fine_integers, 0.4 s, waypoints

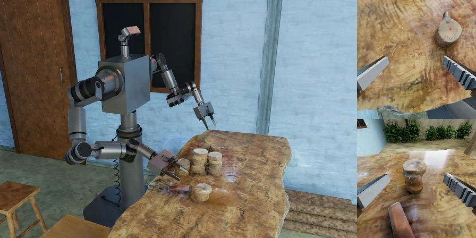R 507 -428 119, 93 -14 -35, -15 -99 -1, 78. L 475 237 117, 48 -16 -86, -31 -95 0, 78. Camera 946 -1678 880, -32 88 -34, 94 34 0
50684,-42838,11865,25048,-1951,17474,7753,47518,23705,11722,29172,-4660,7977,7800

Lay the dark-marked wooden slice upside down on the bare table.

60559,-43622,7975,23633,-1811,19029,7753,47520,23695,11721,29171,-4655,7979,7796
